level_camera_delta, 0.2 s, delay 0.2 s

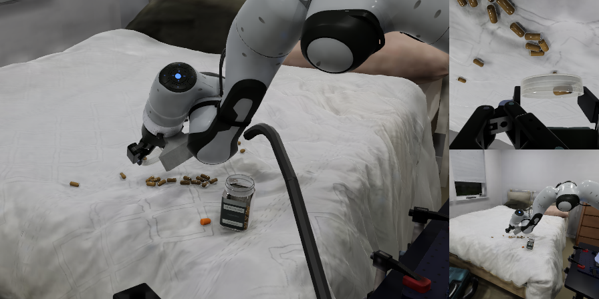R -178 575 1331, -26 73 63, -75 26 -61, 66. Camera 687, 0 39 92, 100 0 0

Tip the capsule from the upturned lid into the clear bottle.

R545449475491460480460
